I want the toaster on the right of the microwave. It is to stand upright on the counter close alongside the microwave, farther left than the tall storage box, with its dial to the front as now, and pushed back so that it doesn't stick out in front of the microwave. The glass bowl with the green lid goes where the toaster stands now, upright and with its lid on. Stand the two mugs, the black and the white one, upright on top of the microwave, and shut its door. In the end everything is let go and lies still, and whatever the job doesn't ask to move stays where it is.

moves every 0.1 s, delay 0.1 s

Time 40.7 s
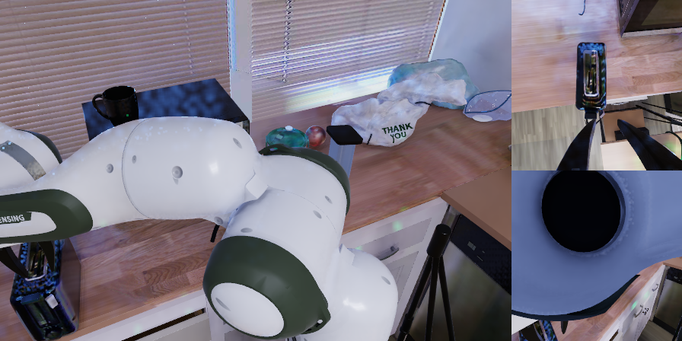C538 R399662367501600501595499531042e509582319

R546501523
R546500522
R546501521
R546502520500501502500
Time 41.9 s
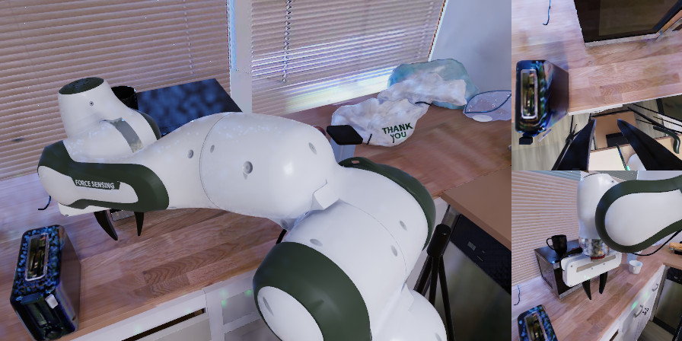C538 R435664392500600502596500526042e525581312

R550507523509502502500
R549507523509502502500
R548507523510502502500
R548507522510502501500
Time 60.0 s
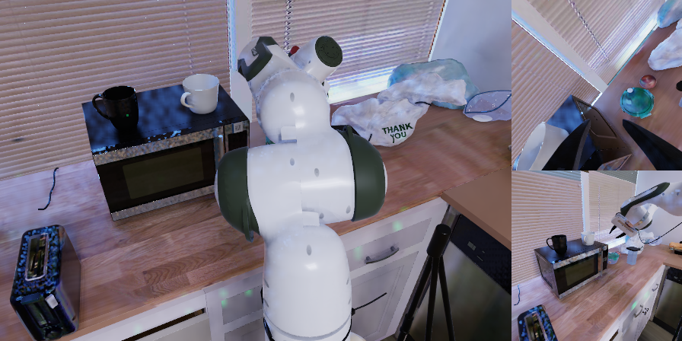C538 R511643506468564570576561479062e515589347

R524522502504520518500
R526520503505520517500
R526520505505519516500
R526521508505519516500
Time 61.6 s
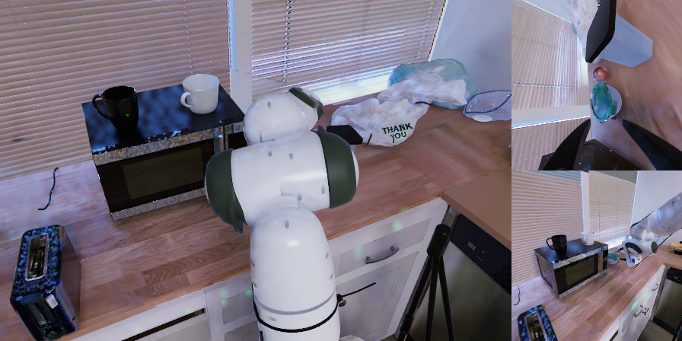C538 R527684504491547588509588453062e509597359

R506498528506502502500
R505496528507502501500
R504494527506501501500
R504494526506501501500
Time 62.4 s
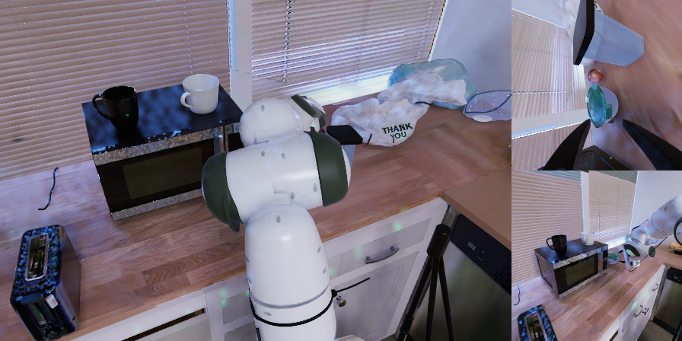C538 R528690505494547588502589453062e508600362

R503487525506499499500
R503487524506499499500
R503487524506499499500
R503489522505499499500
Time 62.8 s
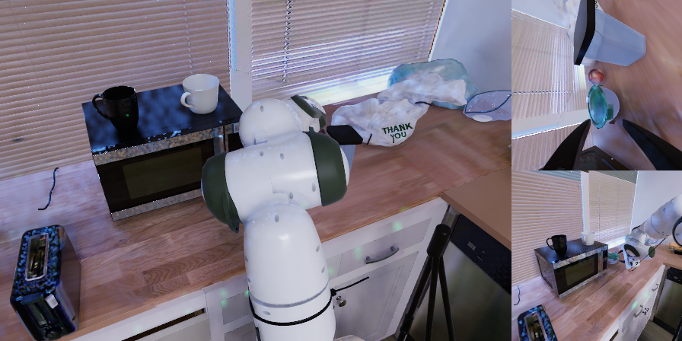C538 R529689506494545589502589455062e507600363

R501492517503499499500
R500495511
R500497505
hold
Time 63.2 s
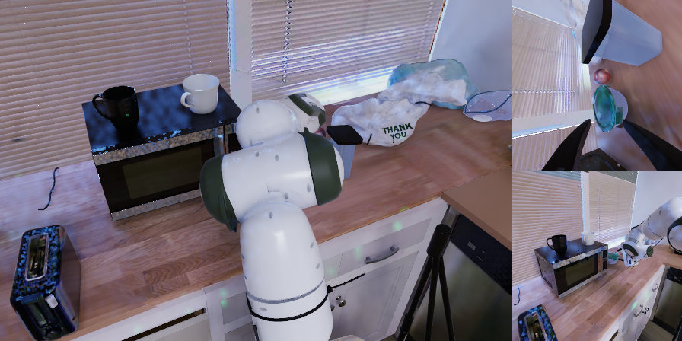C538 R529687511494542591504591458062e506602365

R502499498
R502499497
R501499497
R500499497
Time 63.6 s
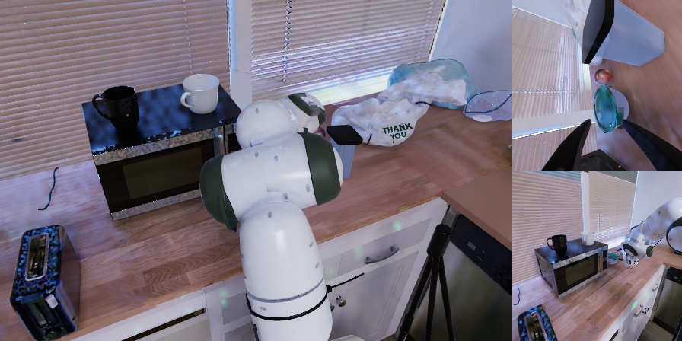C538 R529687512494542591504591458062e506603366

R499499497
R498499497
R498499497
R498499497
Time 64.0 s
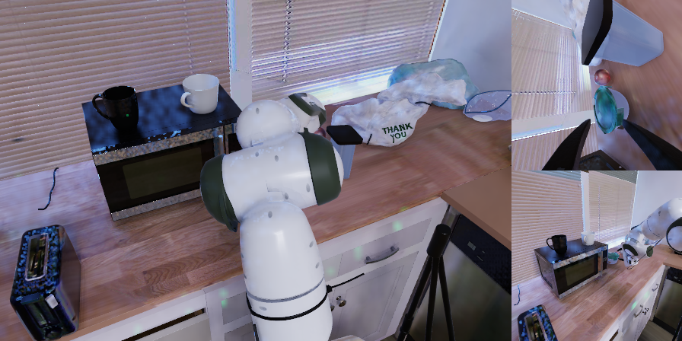C538 R529687512494542591503591458062e506603366

R498499497
R498504499
R498509500
R498524504
R497537509
R498538511
R500535518
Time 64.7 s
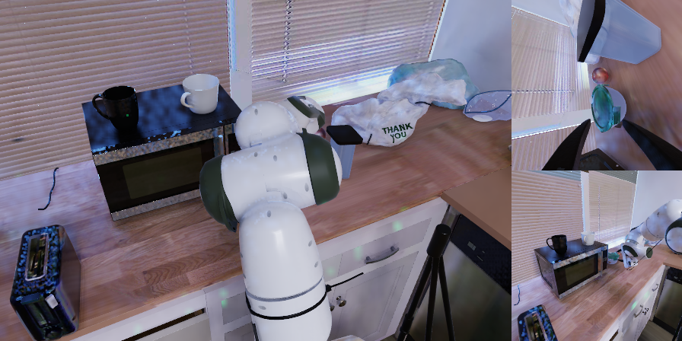C538 R528691512493543590503590457062e506604367

R501528524501500499500
R502518530
R502514533
R502511529
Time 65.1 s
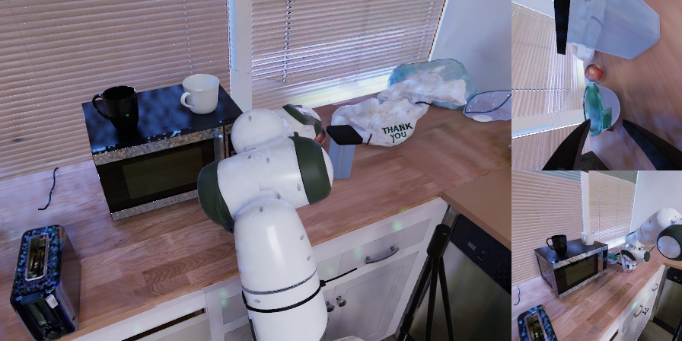C538 R527698515492543590503590457062e504609371

R502510524
R502509517
R502508513
R502506510
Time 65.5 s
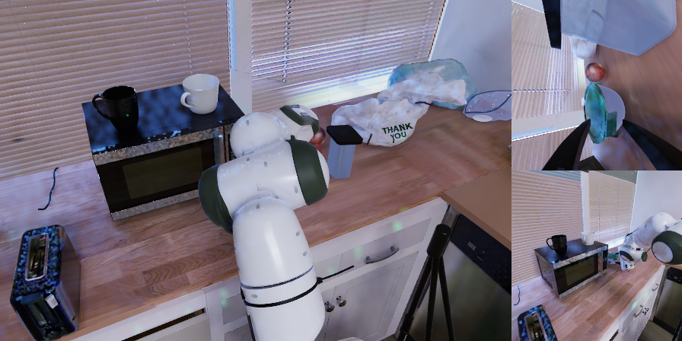C538 R527700520492542590503591458062e504613375

R502506508
R502506507500501499460
R502506507500501499460
R501506506500501499460
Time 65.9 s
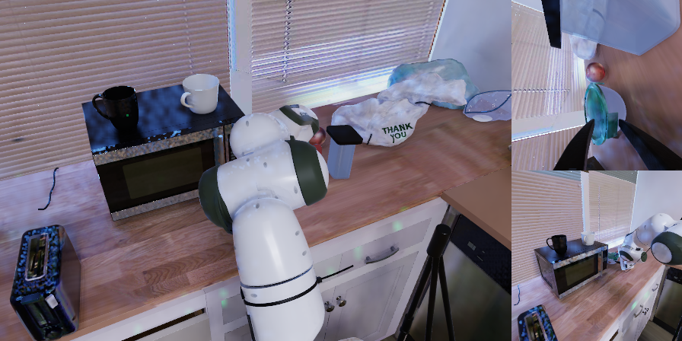C538 R527700520492542590503591458037e504614375

R501504506500501500473
R501504503500501500474
R501503501500501500474
R501503499
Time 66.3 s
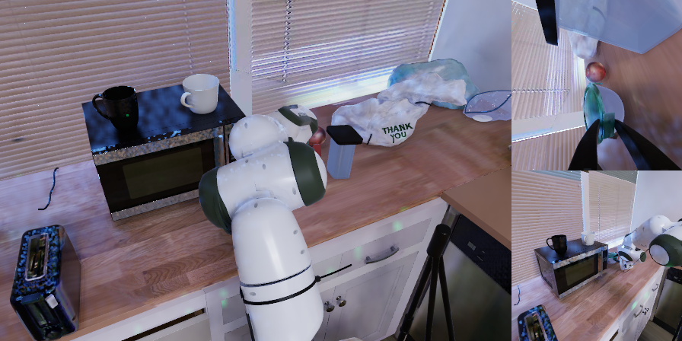C538 R527700522492542591503591458027e503615376

R501495498
R501488497
R501477496
R501466494
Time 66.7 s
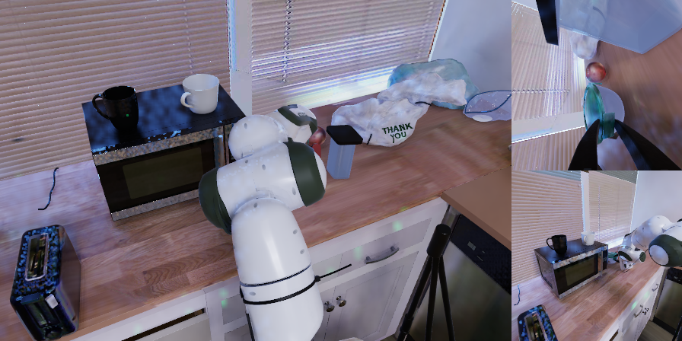C538 R528700523493542591503591458027e503616376

R501454488
R499443482
R497437474502498501490
R495437465503497501490
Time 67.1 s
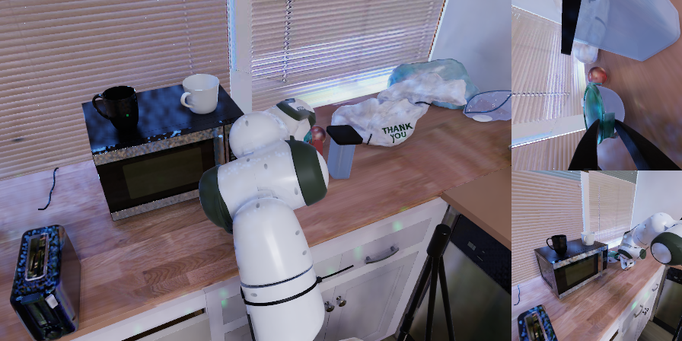C538 R530695521496544590503590456027e504613374

R493446464503496502490
R492457467502495501490
R493467475502495500490
R494475482502495499490
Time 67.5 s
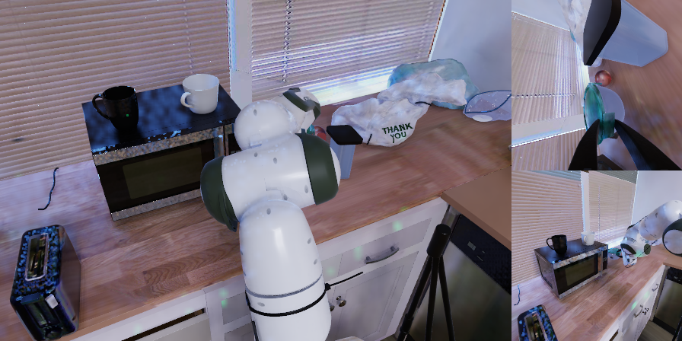C538 R530686514497544590501590456027e506605368

R494478489503495499490
R494479492503495499490
R493477494503495499490
R493475495504495499490
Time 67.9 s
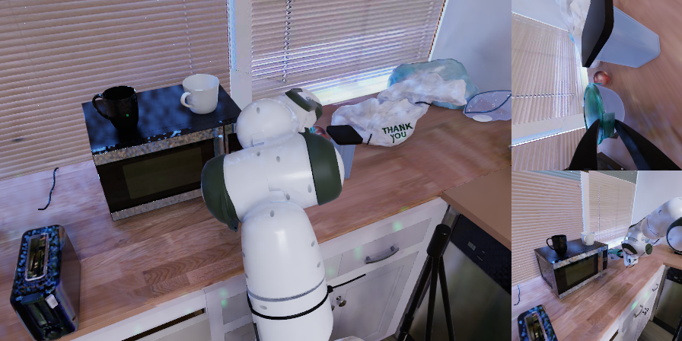C538 R530686512496545589501589455027e507603366

R494476495504496499490
R495479496504496500490
R497485497502498501490
R499493498
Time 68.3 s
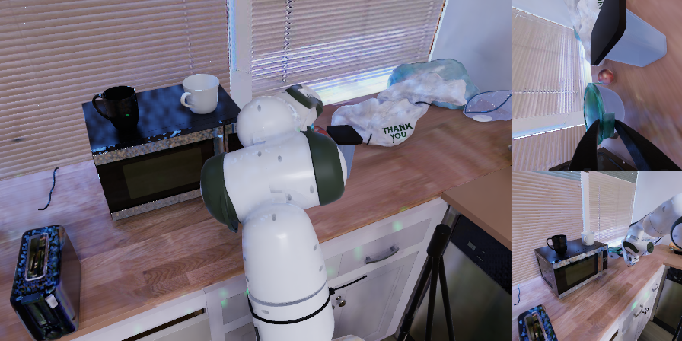C538 R529681511494542590503591458027e507601363

hold
R499503502
R499504503
R499503504
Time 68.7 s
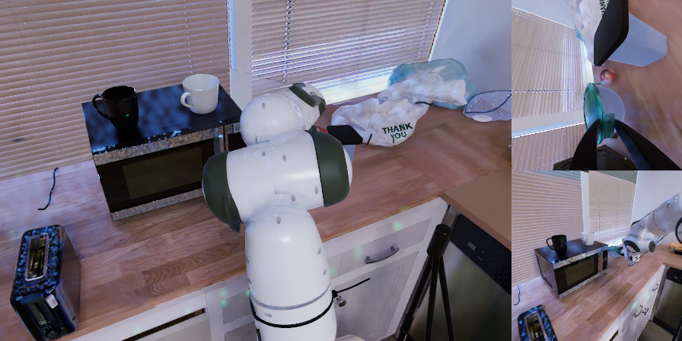C538 R529679510493542591503591458027e508599361

R500503504
R500503504
R500502504
R501502504
R501501504
R502499504
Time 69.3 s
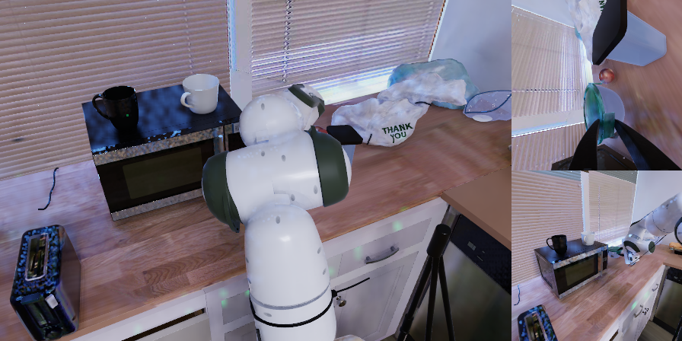C538 R528680510493542590503591458027e508599362

R502499503
R502499502
R503499501
R503500500
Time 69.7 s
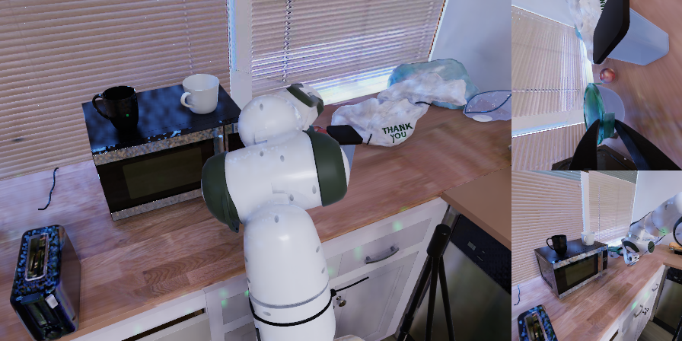C538 R528680511493542590503591458027e508600362

R502500499
hold
hold
hold
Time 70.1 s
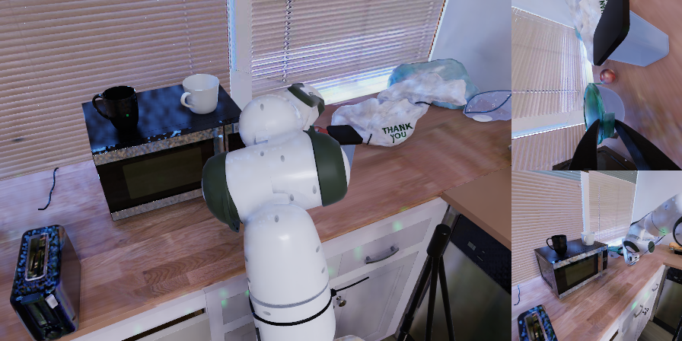C538 R529680511493542591503591458027e508600363

hold
hold
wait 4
R500498496500498500490
R500497492
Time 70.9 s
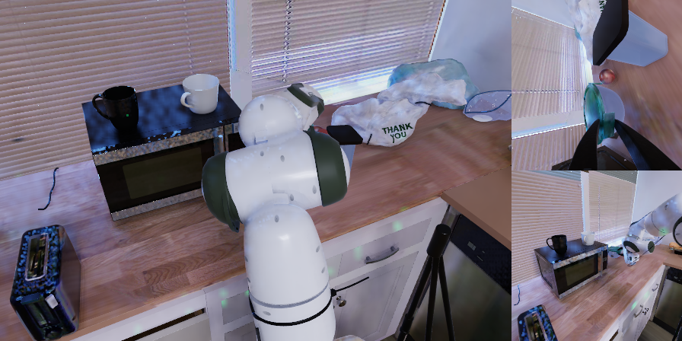C538 R529680511493542590503591458027e508600362

R501492478501493500490
R501487464501490501490
R500484457501488502490
R498479449501486503490
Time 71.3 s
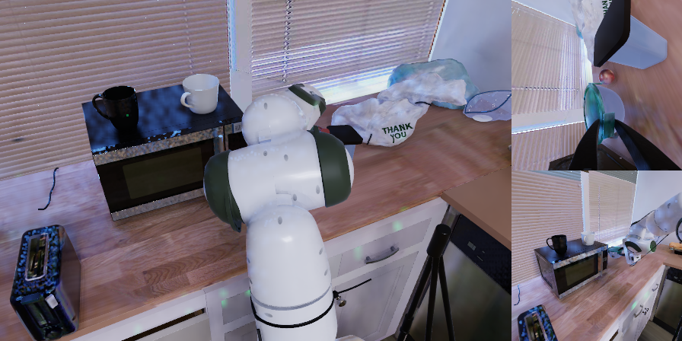C538 R530680508491544590508590457027e510598360

R495477444502485504490
R493477440502484504490
R491481449502486505490
R489482448502486505490
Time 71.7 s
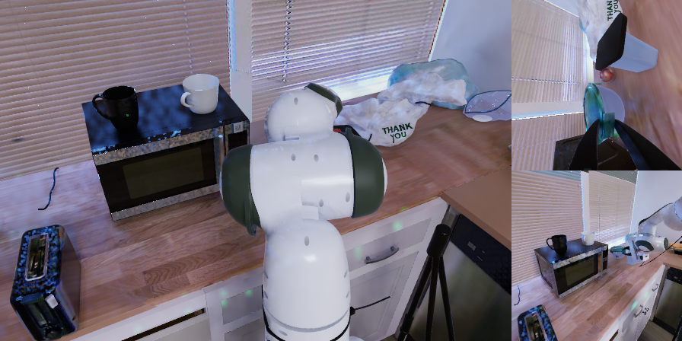C538 R532674496480544588513590458027e517590349

R488482447502485505490
R488482444501484504490
R489484453502487505490
R482483452502487505490
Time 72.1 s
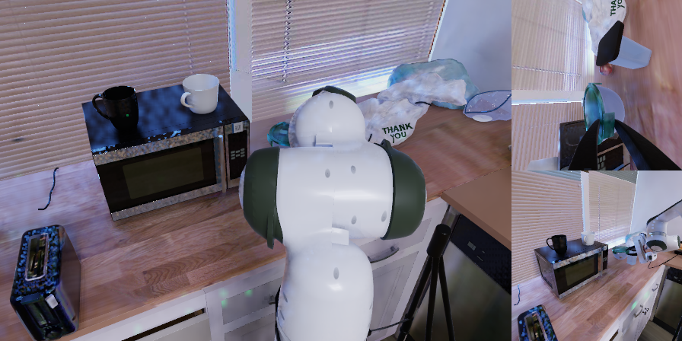C538 R532670484470545584519589459027e524585337

R475483451502486505490
R469483448501485505490
R472485457502488505490
R469485456502488506490
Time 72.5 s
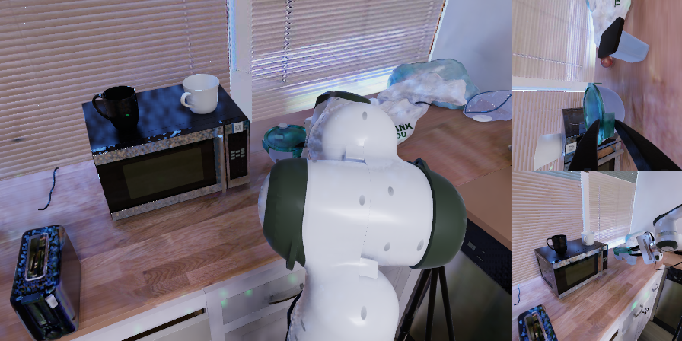C538 R529667473461545580523589461027e529583326

R465485455502487505490
R461484451501485505490
R466485457501487505490
R465484456502487506490
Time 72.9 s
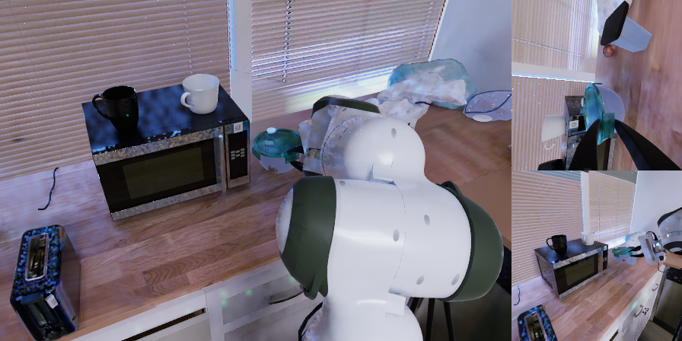C538 R523664464452545575527589464027e534582316

R464484454502487505490
R461484451501486505490
R467486457501488505490
R462485460501489506490
